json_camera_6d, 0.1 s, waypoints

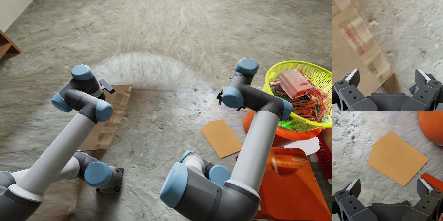R 336 -25 852, 9 50 86, 87 37 -31, 85. L -337 -4 884, 0 52 85, 73 58 -36, 85. Camera 1077, 0 -51 -86
{"right": {"position": [0.336, -0.025, 0.852], "rotation": [0.477, -0.781, 0.403, 0.874, 0.373, -0.311], "gripper": 0.085}, "left": {"position": [-0.337, -0.004, 0.884], "rotation": [0.685, -0.623, 0.378, 0.729, 0.584, -0.357], "gripper": 0.085}}

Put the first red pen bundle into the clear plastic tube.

{"right": {"position": [0.403, -0.053, 0.800], "rotation": [0.164, -0.868, 0.468, 0.961, 0.033, -0.274], "gripper": 0.085}, "left": {"position": [-0.337, -0.004, 0.884], "rotation": [0.685, -0.623, 0.379, 0.729, 0.584, -0.357], "gripper": 0.085}}
